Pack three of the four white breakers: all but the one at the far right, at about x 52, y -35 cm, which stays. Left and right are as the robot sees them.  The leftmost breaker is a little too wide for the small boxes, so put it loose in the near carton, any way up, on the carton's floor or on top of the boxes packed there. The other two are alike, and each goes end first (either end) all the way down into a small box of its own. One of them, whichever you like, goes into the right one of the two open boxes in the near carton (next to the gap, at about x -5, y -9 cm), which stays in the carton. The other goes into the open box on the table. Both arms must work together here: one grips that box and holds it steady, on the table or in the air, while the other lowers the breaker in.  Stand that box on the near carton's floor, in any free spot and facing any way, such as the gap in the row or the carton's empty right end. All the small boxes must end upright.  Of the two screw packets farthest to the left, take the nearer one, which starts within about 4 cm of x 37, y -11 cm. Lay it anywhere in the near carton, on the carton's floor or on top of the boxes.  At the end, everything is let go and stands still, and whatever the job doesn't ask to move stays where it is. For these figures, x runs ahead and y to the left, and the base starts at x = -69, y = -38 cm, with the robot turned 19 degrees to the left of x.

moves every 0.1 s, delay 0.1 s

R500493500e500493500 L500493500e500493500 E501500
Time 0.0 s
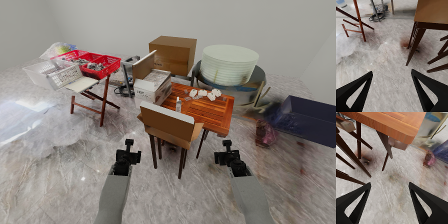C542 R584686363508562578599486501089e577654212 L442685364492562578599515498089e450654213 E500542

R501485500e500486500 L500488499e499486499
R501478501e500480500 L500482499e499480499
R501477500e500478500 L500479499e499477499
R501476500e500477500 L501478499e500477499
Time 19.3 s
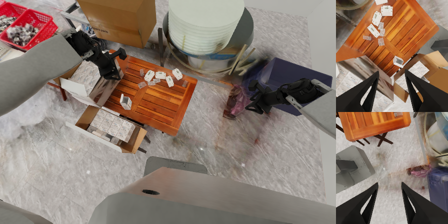C569 R606649317472594521562500579055e666585208 L444639354525596510536500407059e371573260 E509569

B520498500
B520498501
B520498500
B519498500
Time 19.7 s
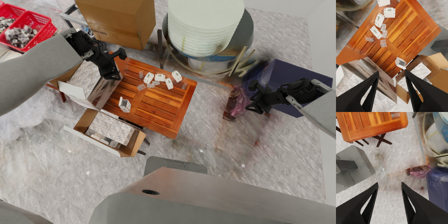C568 R597650322472594521561500580055e658586213 L435639357525596510537500407059e363573261 E509569

B520498500
B519498500
B520498500
B520498501
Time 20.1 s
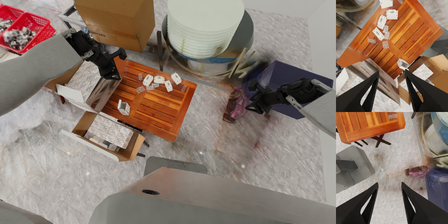C569 R599655319472594521561500579055e661591211 L437645355525596510537500407059e366579259 E509569

B520498501
B520498500
B520498500
B520498500
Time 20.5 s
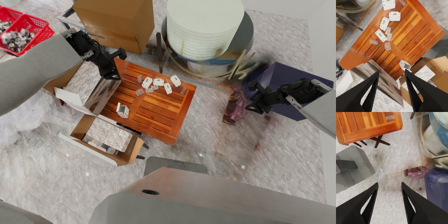C570 R599651317472594521561500579055e659587208 L437640353525596510536500407059e365574258 E509569

B520498500
B520498500
B520498500
B520498500
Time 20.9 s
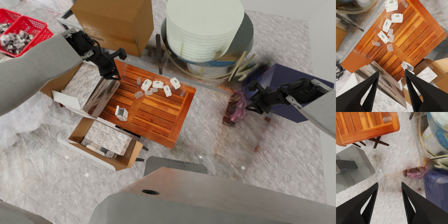C569 R598653321472594521560500580055e661589213 L436643355525596510537500407059e365577259 E509569

B520498500
B520498500
B520498500
B520498501
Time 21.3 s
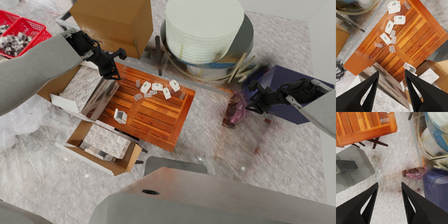C569 R596651320472594521561500579055e657587211 L434640356525596510536500407059e362574261 E509569

B520498500
B520498500
B520498500
B520499500
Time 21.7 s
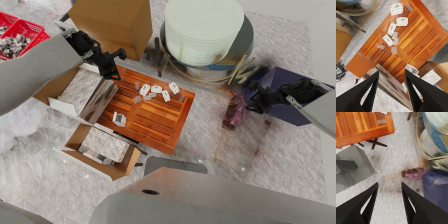C569 R599653320472594521561500580055e660589212 L437642355525596510537500407059e365576259 E509569

B520499500
B520498501
B515498501
B510499500
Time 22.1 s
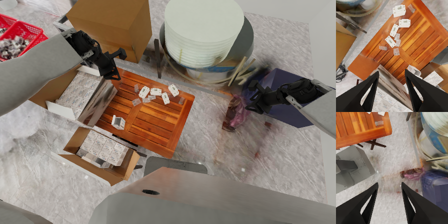C570 R601652317472594521561500580055e663587208 L439641352525596510537500407059e367575256 E509569

B506499500
hold
hold
hold
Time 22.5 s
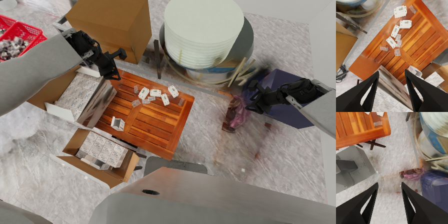C569 R602656317472594521561500579055e663592209 L440645353525596510537501407059e368580257 E509569

hold
L501505500
L501509499500500501500
L502519496499499502500
L504528493498497502500
L505540489498496502500
L505547487498495503500
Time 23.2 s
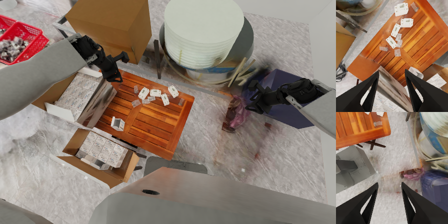C569 R602656317472594521561500579055e663592209 L441651352523597511538502408059e370583257 E509569

L507557483496495503500
L509563482496494504500
L509565483497494503500
L510563484497495503500
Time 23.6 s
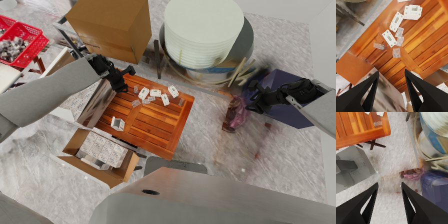C569 R602656317472594521561500579055e663592209 L443672348517598511546502411059e374592256 E509569

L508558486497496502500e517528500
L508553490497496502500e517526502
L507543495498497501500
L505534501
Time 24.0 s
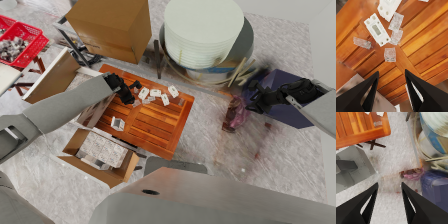C569 R602656317472594521561500579055e663592209 L445694342513599507551499414059e380603255 E509569

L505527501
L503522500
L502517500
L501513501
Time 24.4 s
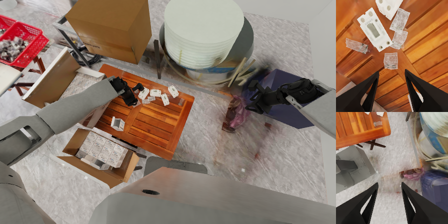C569 R602656317472594521561500579055e663592209 L447703343513599507552500415059e384608256 E509569

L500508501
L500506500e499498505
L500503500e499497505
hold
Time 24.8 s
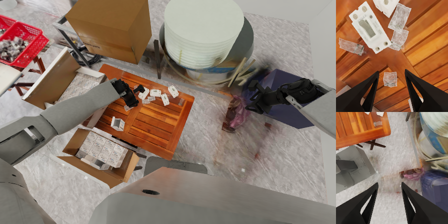C569 R602656317472594521561500579055e663592209 L449707341513599506551498414059e385609256 E509569

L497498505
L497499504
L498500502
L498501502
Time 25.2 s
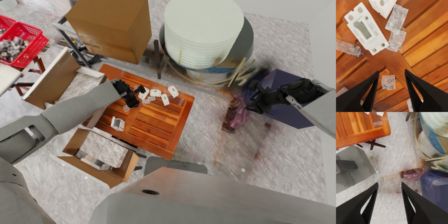C569 R602656317472594521561500579055e663592209 L448706342513599507551499414059e385609257 E509569

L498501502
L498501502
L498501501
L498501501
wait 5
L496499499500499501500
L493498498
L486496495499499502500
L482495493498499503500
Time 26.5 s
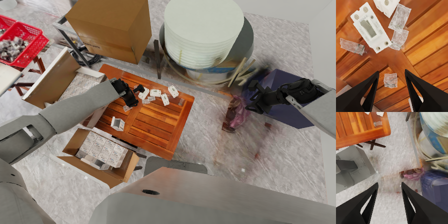C569 R602656317472594521561500579055e663592209 L447705343512599508552500414059e384608256 E509569

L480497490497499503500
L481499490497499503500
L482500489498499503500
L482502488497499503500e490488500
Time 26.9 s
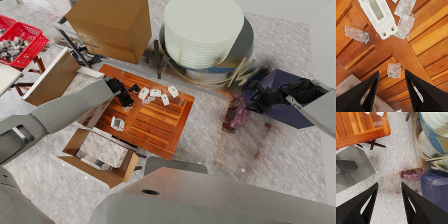C569 R602656317472594521561500579055e663592209 L439702341508599506553501415059e381604255 E509569

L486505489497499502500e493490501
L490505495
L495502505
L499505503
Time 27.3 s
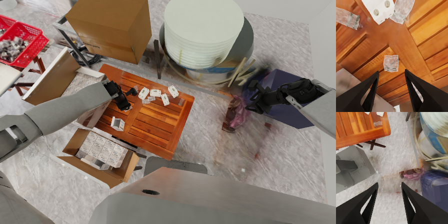C569 R602656317472594521561500579055e663592209 L434705337505600502554499416059e378601255 E509569

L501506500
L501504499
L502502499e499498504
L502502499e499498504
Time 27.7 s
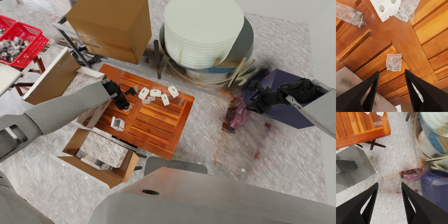C569 R602656317472594521561500579055e663592209 L433705337505600503554500416059e378601255 E509569

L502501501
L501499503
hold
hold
